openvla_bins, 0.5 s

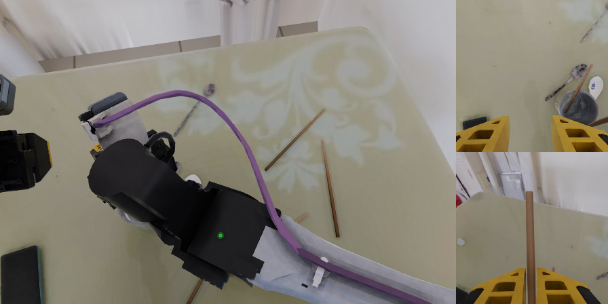R -167 -11 448, -65 -45 61, 75 -52 41, 3. L -273 5 429, -4 -11 99, 99 -10 3, 27. Camera 698, 0 -40 -92

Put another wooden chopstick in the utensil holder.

128 128 128 128 127 128 0 128 128 128 127 127 127 76
